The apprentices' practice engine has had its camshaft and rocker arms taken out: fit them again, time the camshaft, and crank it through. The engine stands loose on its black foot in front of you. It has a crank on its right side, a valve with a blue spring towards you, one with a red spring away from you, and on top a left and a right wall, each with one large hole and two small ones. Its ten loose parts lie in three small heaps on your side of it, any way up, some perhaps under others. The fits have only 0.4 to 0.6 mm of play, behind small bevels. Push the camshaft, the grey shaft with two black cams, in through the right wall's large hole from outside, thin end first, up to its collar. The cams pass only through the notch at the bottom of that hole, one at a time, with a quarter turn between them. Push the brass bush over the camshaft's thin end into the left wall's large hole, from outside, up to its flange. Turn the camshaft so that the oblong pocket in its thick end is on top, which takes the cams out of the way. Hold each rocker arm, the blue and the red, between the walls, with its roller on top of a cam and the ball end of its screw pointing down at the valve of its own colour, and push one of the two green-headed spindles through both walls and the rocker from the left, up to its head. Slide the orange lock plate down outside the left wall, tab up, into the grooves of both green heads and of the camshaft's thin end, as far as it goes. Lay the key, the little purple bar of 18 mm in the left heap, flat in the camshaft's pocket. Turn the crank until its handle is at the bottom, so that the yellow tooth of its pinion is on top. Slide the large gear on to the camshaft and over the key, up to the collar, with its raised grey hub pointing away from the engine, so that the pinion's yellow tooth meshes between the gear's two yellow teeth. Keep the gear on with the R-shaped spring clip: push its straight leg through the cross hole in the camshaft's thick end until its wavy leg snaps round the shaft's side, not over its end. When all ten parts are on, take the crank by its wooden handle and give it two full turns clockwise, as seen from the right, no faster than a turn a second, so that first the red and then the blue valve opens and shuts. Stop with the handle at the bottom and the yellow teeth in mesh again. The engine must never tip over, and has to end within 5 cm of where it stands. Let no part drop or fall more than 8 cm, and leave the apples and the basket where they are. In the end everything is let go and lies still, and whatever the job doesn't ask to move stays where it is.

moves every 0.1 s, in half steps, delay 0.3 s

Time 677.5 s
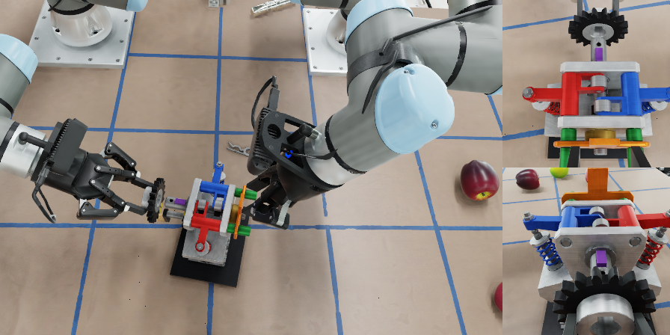C560 R467661326585550486484500401042 L509643318454588508516500599038

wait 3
R504500499500500497490 L493508501
R507500499499500496490 L486518503
R510498499499500493490 L480528503
R511500500499500493490 L476538504
R514502500499500493490 L479538504
R514502500 L482534501
R511504500 L487526501
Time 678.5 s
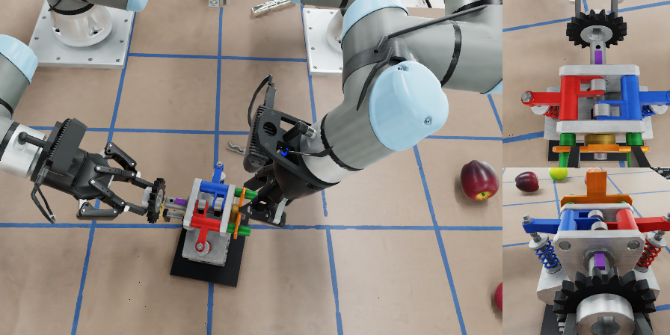C560 R468661325586549486484500401042 L508644319454588507516500599038

R510504502 L492518500
R507504501 L496512501500500500474
R506504503 L497508500500500500474
R503504503 L500506500500500500474
R503502503 L500504500
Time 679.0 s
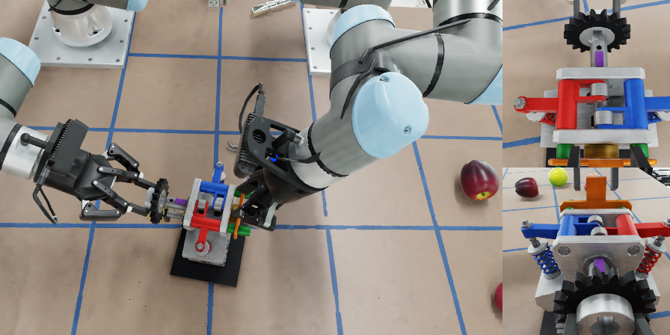C560 R469660325587547485484499401042 L505648319454588507516500599038

L500502500500500500482
L500502500500500500488
L500502500500500500488
L500502500500500500488
hold
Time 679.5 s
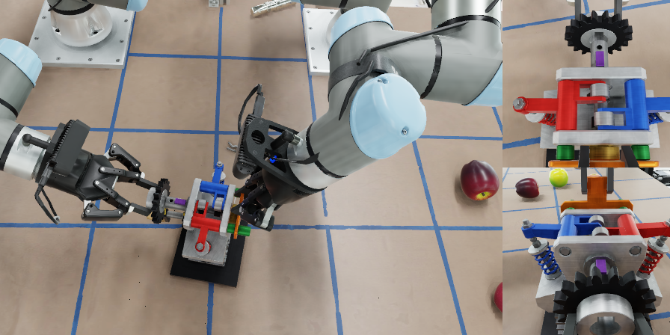C560 R470661325587547486484500401042 L505648319454588507516501599024

R501500499
R504500499
R507500499
R509500497
R511500497
R511500497
R514500497
R516500496
R521498496
R521500496
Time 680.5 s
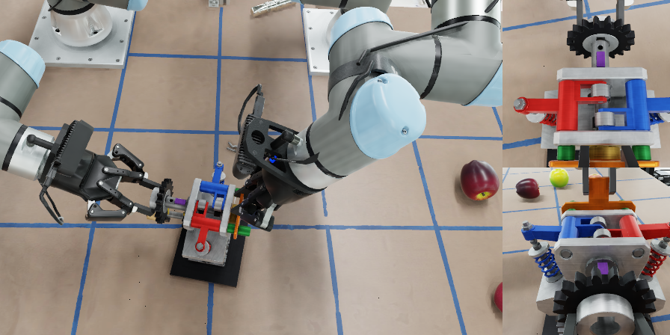C560 R471661325587547486484500401042 L505648319454588507516501599024

R521500496
R518500496
R518500496
R517500497
R513500496
